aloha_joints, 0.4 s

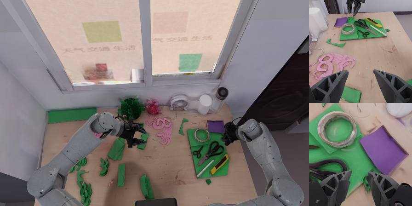R joints -29 -15 12 -75 38 25 52, 444 -425 57, 27 30 -91, 74 -67 0, 31. L joints 15 -39 -12 -96 -42 28 -60, 418 34 197, -4 -70 -71, -100 5 0, 44. Camera 20 5 1246, 50 -3 -87, -6 -100 0
[0.260, -0.680, -0.217, -1.669, -0.726, 0.491, -1.051, 0.55, -0.504, -0.258, 0.211, -1.316, 0.661, 0.444, 0.916, 0.39]

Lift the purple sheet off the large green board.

[0.260, -0.680, -0.217, -1.669, -0.726, 0.491, -1.051, 0.56, -0.693, -0.213, 0.374, -1.375, 0.927, 0.559, 0.619, 0.40]
